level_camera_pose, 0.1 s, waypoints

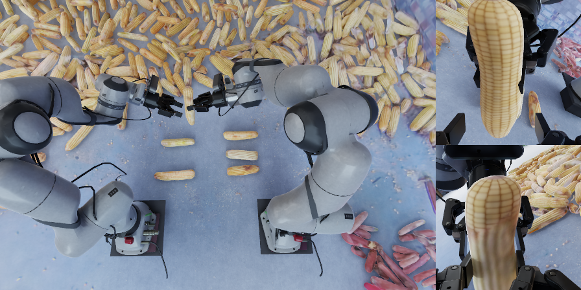R -127 891 490, -96 27 -7, 8 50 86, 46. L -170 910 473, 89 43 -15, 10 -50 -86, 77. Camera 1165, 0 95 32, 100 0 0
R468723372404527493508550586046 L457727368589543485510450414077

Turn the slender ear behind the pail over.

R468723373404528493508550586006 L457727369590542486510450414078
